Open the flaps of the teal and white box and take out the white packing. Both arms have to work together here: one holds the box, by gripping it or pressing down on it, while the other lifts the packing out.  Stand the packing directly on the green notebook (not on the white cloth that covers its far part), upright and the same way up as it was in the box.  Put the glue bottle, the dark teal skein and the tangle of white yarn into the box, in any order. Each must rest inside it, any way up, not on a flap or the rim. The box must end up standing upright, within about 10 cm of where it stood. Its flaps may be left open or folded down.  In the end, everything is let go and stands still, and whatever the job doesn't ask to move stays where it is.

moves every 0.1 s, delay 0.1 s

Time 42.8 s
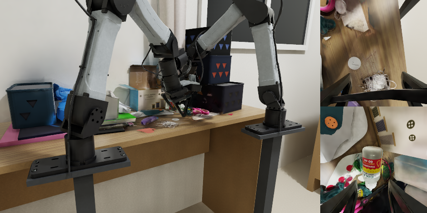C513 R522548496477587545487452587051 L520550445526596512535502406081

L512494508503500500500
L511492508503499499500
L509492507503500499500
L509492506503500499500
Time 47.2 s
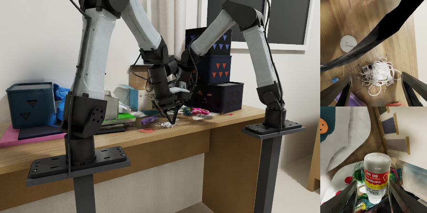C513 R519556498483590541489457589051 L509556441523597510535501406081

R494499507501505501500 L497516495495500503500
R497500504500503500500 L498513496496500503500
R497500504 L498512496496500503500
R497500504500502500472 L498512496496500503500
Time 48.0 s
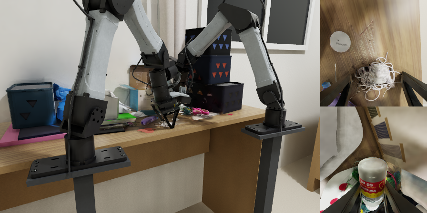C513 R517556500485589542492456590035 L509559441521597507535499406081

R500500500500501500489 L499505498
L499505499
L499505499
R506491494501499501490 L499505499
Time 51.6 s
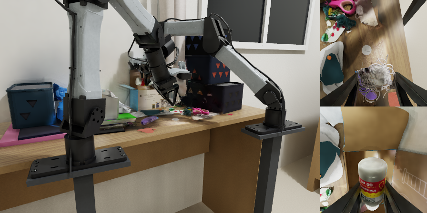C513 R482528504468592523453464581035 L511538444532591526535514407059

R499494504499498504490
R500494504499498503490
R500495504
R499495502
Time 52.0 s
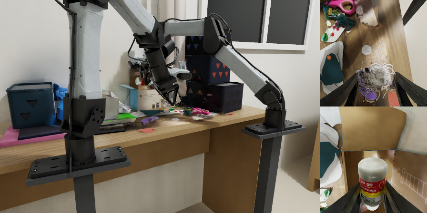C513 R482528505466592522453463580035 L511538444532591525535513407059

R499496501
hold
hold
hold
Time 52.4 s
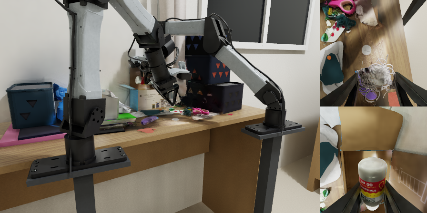C513 R482527505465591522453463580035 L511538444532591525535514407059

hold
hold
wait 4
R499513503499501498490 L496495504502499500490
R498525507498501497490 L492490508504499499490
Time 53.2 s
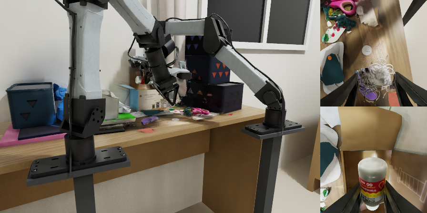C513 R482527505465591522453463580035 L511538445532591526535514407059

R498536509497501496490 L488485511505499499490
R499540509497502495490 L485481514507499499490
R498532508498501496490 L486477514508499499490
R497523507499501498490 L486476513509499499490
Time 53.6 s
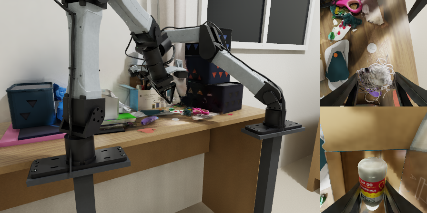C513 R481540508471594518452469582035 L507535448532590529536517408059

R498517506 L486476513508499499490
R499516506500501499490 L484477513508499500490
R500512504 L484477513508499500490
R501511501 L483477511508499500490
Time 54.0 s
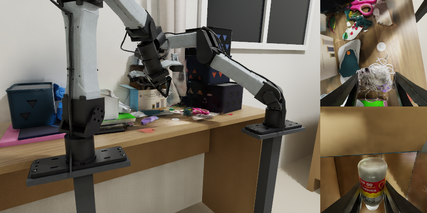C513 R481545510471594518452470583035 L504530452532588535537523410059

R501505501500500499514 L483477510508498501490
R500501501500500499514 L483477510509498501490
R500501501500500499510 L483477510509498501490
R500502501 L481477510509498501490
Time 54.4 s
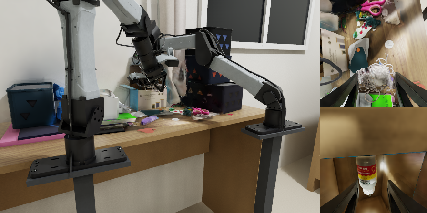C513 R481545510472594518452470583048 L499525454531586541538528412059

R502492497501500500500 L481477511509498501490
R502479495502500502500 L481477511509498501490
R504465492503500503500 L482479510508498502490
R503443490505499506500 L482481510507498502490
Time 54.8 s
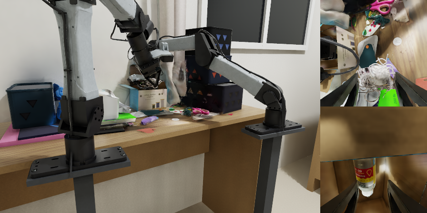C513 R482547509474595516451473583048 L494520457529583547539534414059

R501436491507499508500 L484484508506499502490
R504434489507498509500 L484486506505499502490
R508439486507498508500 L485486505505499502490
R510442484507497507500 L485485506506498502490
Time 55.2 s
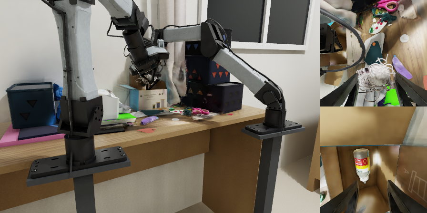C513 R484532508467592521454465581048 L490518460528582550539538416059

R507454487506497505500 L488487504505498501490
R514460483507494504500 L486486505505498502490
R522466478509492502500 L483485506506498502490
R522470478508492501500 L484485506505498502490
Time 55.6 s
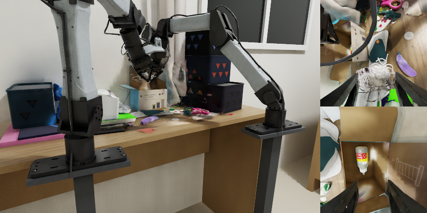C513 R489524504464590523452460578048 L487516461526581552539540417059

R525475479511489497500 L482485506506498502490
R528486479513485492500 L481483506506498503490
R535498476513482487500 L478483506506497503490
R536500477514481486500 L478482506507497503490
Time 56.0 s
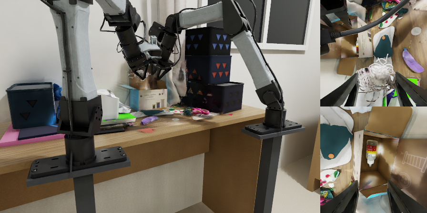C513 R498522498467591526440459569048 L482514463523580555540544419059

R526495484512485490500 L483485504505498503490
R526494485512485491500 L484485504505498503490
R529497483512485490500 L483485505506498503490
R528498483510486491500 L484487504505498503490
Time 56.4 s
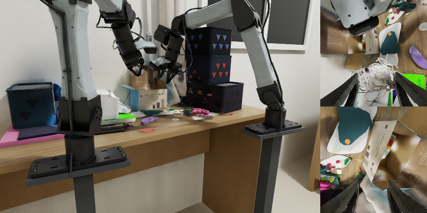C513 R508526493474592528426462556048 L477511465520579558540548421059

R527498483510486491500 L490490517502499503490
R530500483510485490500 L497491531500500502490
R529501483509486490500 L499497536498500502490
R526500485509486490500 L501512535494500502490
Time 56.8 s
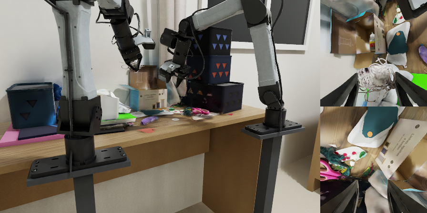C513 R517530488480593530416468544048 L476507473519578559538550422059

R524501487509486491500 L504516535493500502490
R526503486509486490500 L507516539494500501490
R519500489508489492500 L505513528496500501490
R513506492506490493500 L507516526496500501490
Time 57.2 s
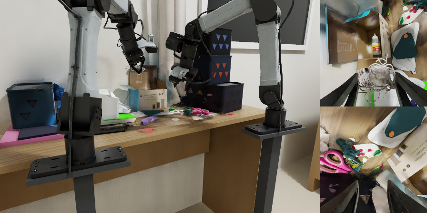C513 R525533484486594532409475532048 L478512484518583553537544418059

R508514494504491494500 L508518527495500501490
R508520493502492493500 L509521531495500501490
R507517493502493494500 L508522523495501501490
R505518494501493494500 L509519518496501501490
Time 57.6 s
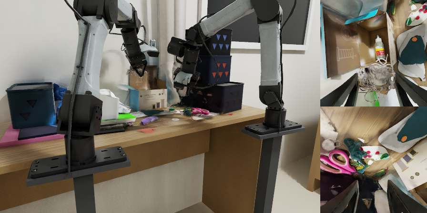C513 R527538483487594533406478526048 L479517493517586549537540416059

R504520494501494493500 L510514515497501501490
R503520494500494493500 L511512514
R504518494500495494500 L510514512
R503514495501495495500 L508514509497501501490
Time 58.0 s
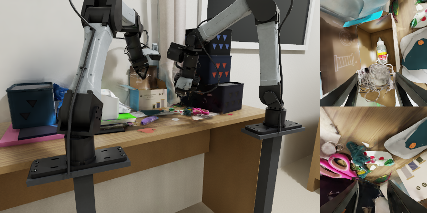C513 R527543482490594531404482522048 L481519498518586548536539415059

R503513495501496495500 L507513507497501501490
R503512495501496495500 L507512507
R503512494500496495500 L507512507
R503512494500496495500 L507512506
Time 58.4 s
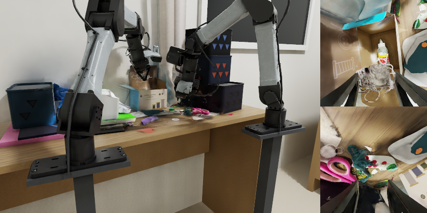C513 R528547482491595530403485520048 L482521501518587547535539415059

R503510495501497496500 L507512504
R503507495501497497500 L506511502
R503504495501498497500 L505509501
R502503495501498497500 L505508500
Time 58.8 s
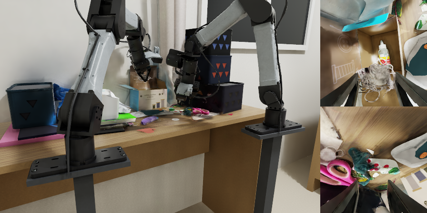C513 R528548482492595530403486519048 L483522502518587546535539415059

R502503496501498497500 L504508500
R502503496501498497500 L504509500
R503503497 L504508500
R503502498 L502505500
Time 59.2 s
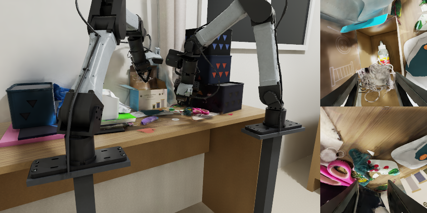C513 R528549481493595530402487517048 L484524502517587545534538414059

R502501499
hold
hold
R500505497499499499500 L500510506498499500490
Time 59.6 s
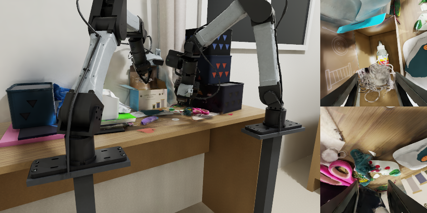C513 R528549481493595531402488517048 L484524502517588545534538414059

R500510494498498498500 L500521512
R500514493498498497500 L500531516497499500490
R499513494498498497500 L499534515496498499490
R498509496 L498523513
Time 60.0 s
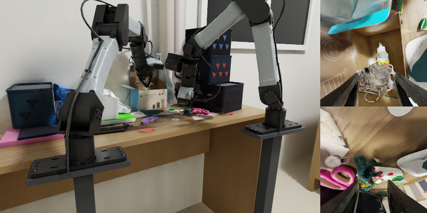C513 R529553479497596528401493515048 L485533506516589542534534412059

R497507497499499499500 L498515511
R497507497 L497510510500498499490
R497507498499499499500 L497510510
R498505499 L496510507
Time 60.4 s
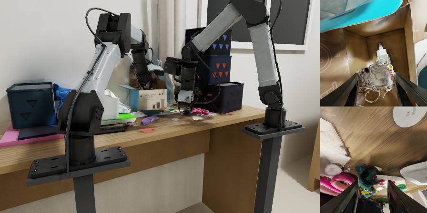C513 R529556477499596527401495514048 L485537509516590541534534412059

R498502500 L496510505
R497499501 L496508506500498498490
R497499501 L496508507
R497499501 L496508507500498498490
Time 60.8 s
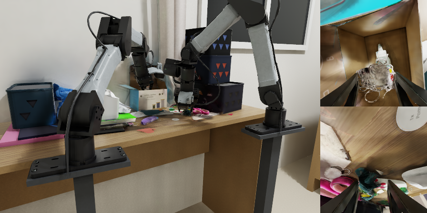C513 R529556477500597526401496514048 L485540509516590539534532412059

R497499501 L497508507
R498499500 L498506506
R498499500 L497504504
L497501503
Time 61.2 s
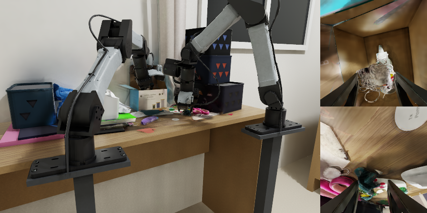C513 R529556477499596526401495513048 L486542510516591539534532412059

L497501503
L498501503
L498501503
L498501503
L498501502
L498500501
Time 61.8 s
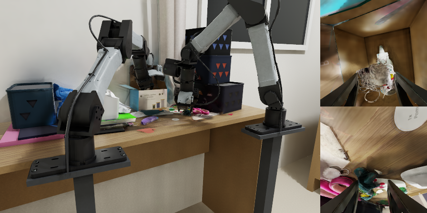C513 R529556477499596526401495513048 L486543511516590540535532412059

hold
hold
hold
hold
